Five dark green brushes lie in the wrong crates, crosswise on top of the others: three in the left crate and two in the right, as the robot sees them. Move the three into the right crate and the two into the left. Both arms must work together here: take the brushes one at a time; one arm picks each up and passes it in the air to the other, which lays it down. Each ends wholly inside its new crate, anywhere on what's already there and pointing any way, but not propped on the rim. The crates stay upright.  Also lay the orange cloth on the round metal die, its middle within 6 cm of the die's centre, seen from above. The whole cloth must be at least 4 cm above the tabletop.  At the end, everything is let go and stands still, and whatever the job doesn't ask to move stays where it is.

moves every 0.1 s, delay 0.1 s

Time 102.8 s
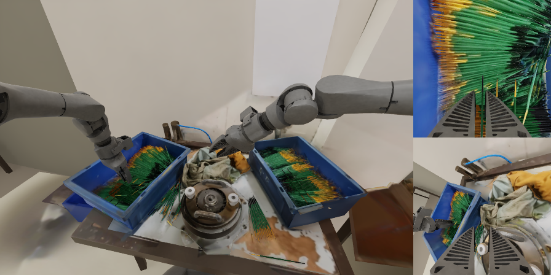C532 R506600380446574540582556507030e618527293 L407651392507599515588501452019e404515314 E500533

L503501500500500500494
L503501500500500500495
L503500500500500500495
L502500499499500500495
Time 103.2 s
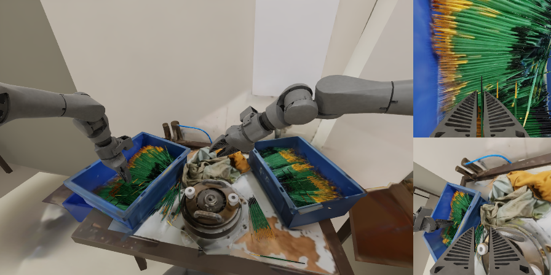C532 R506600380446574540582556507030e618527293 L408651392507599515588502452010e404516314 E500533

L502501499499500500495
hold
hold
hold
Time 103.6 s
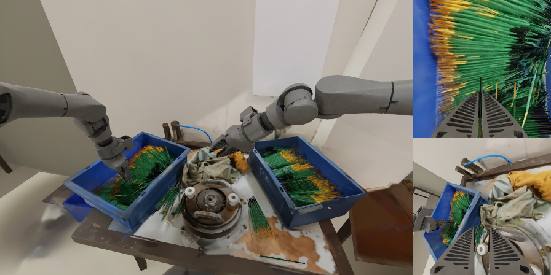C532 R506600380446574540582556507030e618527293 L408651392507599515588501452003e405515314 E500533

hold
L500491500
L500482500
L500472501
L499467501
L498478501e492491493
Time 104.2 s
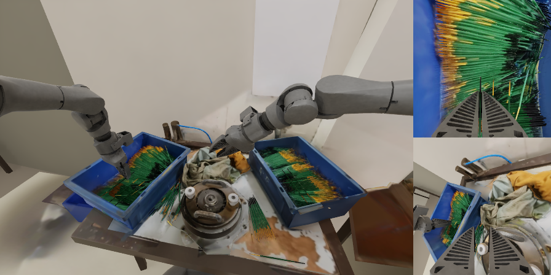C532 R506600380446574540582556507030e618527293 L409643392507599514588501452003e404512313 E500533

L498491501e494498495
L498502496
L498502497
hold
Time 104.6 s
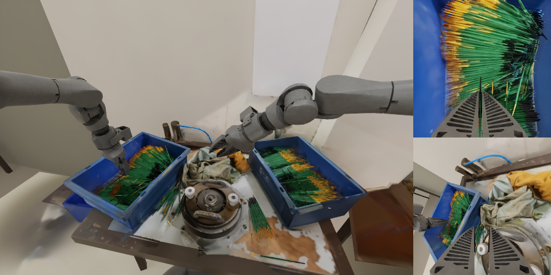C532 R506600380446574540582556507030e618527293 L408639392507599515588501452003e402510312 E500533

hold
hold
L501489501500499498500
L502478501500499497500
L508462502501498495500
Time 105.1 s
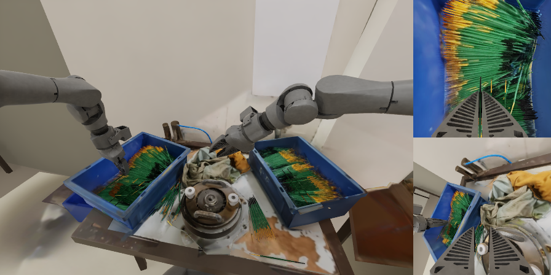C532 R506600380446574540582556507030e618527293 L409637392508599514588499453003e402509311 E500533

L515452502501497493500
L528453503501496491500
L536459504501496490500
L535472502500496491500
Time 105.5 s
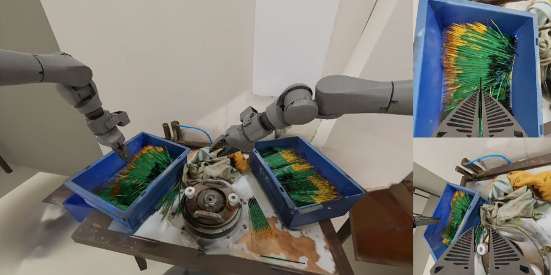C532 R506600380446574540582556507030e618527293 L418620392518597515589490456003e400502307 E500533

L532482502500497493500
L530487501500497494500
L533491501500497494500
L535495500500497493500
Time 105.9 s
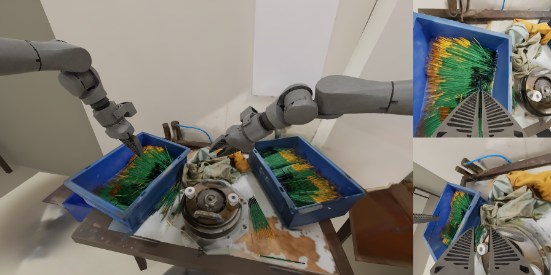C532 R506600380446574540582556507030e618527293 L432612393529594517590480461003e399500306 E500533

L533497500500497493500e503497501
L533498501500497494500e503497502
L536493508502497494500
L537496505502497494500
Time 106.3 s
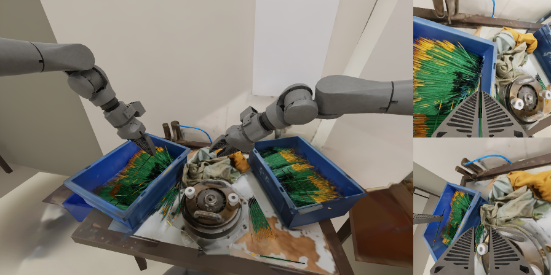C532 R506600380446574540582556507030e618527293 L446610393537591518589471465003e400500307 E500533

L535501502501497494500
L535501503501497494500
L534501503501497494500
L535500503501497494500
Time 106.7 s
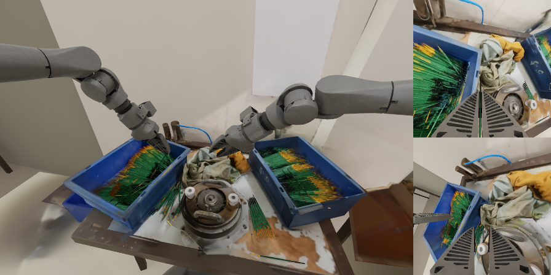C532 R506600380446574540582556507030e618527293 L461610393544587521587463468003e399502307 E500533

L536499503501496494500
L536499503501496494500
L536498502501497495500
L536497502501497495500
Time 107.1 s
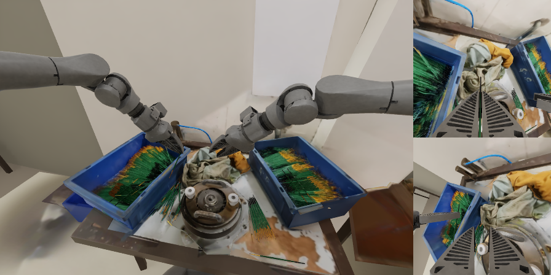C532 R506600380446574540582556507030e618527293 L476609394550583524585456472003e399504308 E500533

L536496501501497494500
L536495500501497494500
L536493500500497495500
L535492500500497496500e501510504
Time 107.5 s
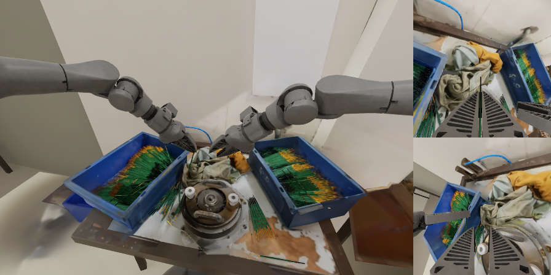C532 R506600380446574540582556507030e618527293 L490607393556579527583450475003e400506309 E500533

L532490499501498496500e500509502
L525496494500498497500
L519493497
L516492499500498498500
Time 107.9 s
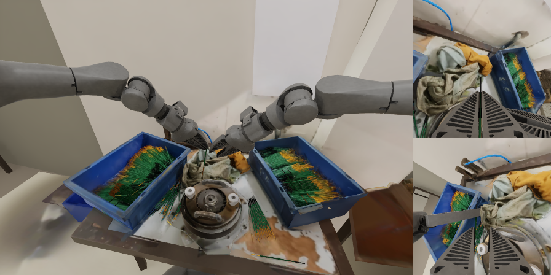C532 R506600380446574540582556507030e618527293 L502603392559576529581446477003e400507310 E500533

L514492500
L509495500
L510491499
L514486498
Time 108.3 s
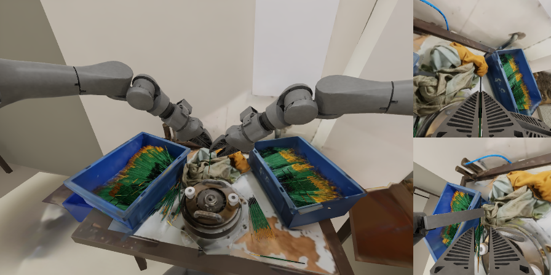C532 R506600380446574540582556507030e618527293 L506600391559575529580445478003e401507310 E500533

L510489499
L504496500e499503500
Le498504499
L499504499
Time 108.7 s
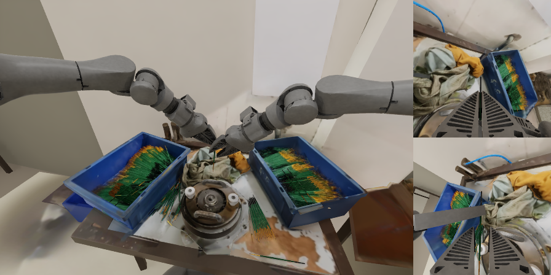C532 R506600380446574540582556507030e618527293 L510596391560574530580444478003e402506310 E500533

L498503499
L498502500
hold
hold
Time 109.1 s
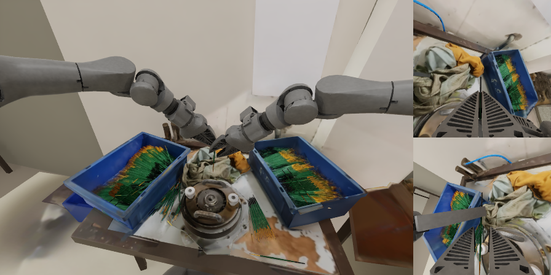C532 R506600380446574540582556507030e618527293 L509597391560575530580445478003e402507310 E500533

R500500500500501500470
R500500500500501500470
R500501499500500500489
L500500501500499499507
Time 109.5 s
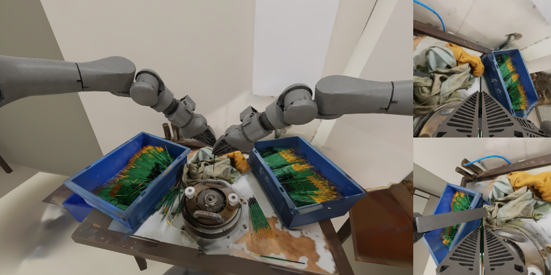C532 R506600380446574541582556506004e618527293 L509597391560575530580445478003e402507310 E500533

hold
hold
L499499500500500500521
L499498500500500500521
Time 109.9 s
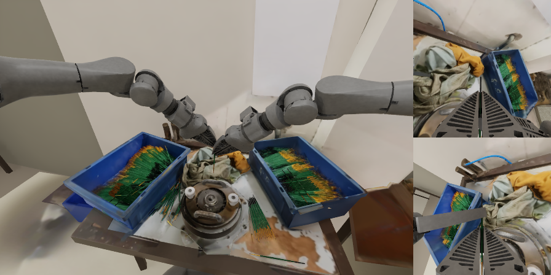C532 R506600380446574540582557506004e618527293 L509597391560574530580444478007e401507310 E500533

R509501499499499498497 L496494498500500500514
R518501499499499497497 L493490496
R529499500499499496497 L489489495
R535499500499498494497 L485490496501500501500
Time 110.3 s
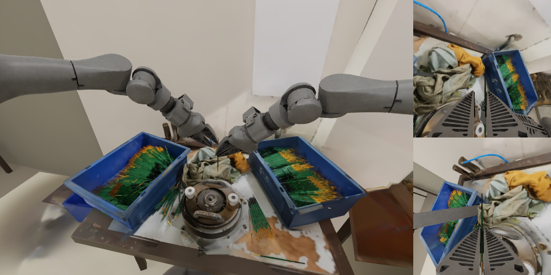C532 R511601379448576539584554506004e619527292 L507595390559575530581445479023e400506309 E500533

R529499501499499495497 L488493497
R529499501499499496497 L488496498
R534500500499498495497 L486498499500500502500
R538500501499498494497 L485498499
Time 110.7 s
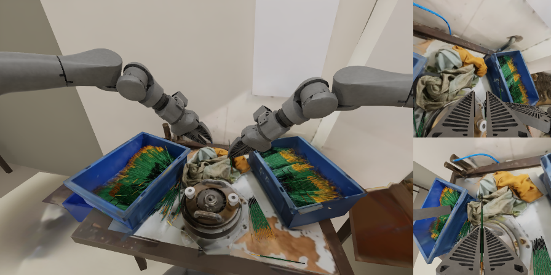C532 R523602378452581535587548507004e621526288 L501593390558575531582446478023e397505306 E500533

R538500500498499494497 L485499499501500502500
R538501500498499494497e503503495 L485500500501499502500
R537501500499498494497e502504496 L486500499501500502500
R537504498498498494497 L485501499501500503500
